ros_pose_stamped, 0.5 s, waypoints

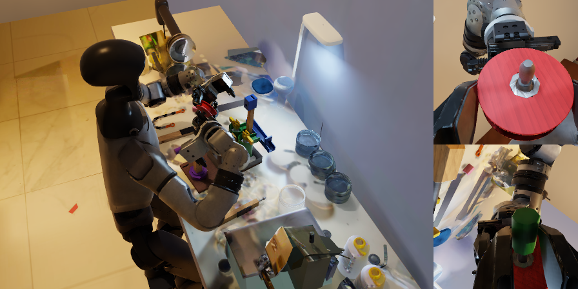R 176 -11 232, -4 90 -44, -54 35 77, 17. L 208 16 242, -23 -90 37, -55 43 71, 55. Camera -43 -771 1028, 22 63 -75, 94 -33 0
right_pose: {position: {x: 0.1756, y: -0.0110, z: 0.2319}, orientation: {x: -0.248, y: 0.812, z: 0.512, w: 0.130}}
right_gripper: {position: 0.0167}
left_pose: {position: {x: 0.2080, y: 0.0163, z: 0.2421}, orientation: {x: 0.501, y: -0.256, z: 0.183, w: 0.806}}
left_gripper: {position: 0.0551}

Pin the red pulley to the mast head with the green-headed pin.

right_pose: {position: {x: 0.1865, y: -0.0046, z: 0.2365}, orientation: {x: -0.245, y: 0.813, z: 0.511, w: 0.129}}
right_gripper: {position: 0.0000}
left_pose: {position: {x: 0.2080, y: 0.0164, z: 0.2421}, orientation: {x: 0.501, y: -0.256, z: 0.183, w: 0.806}}
left_gripper: {position: 0.0142}
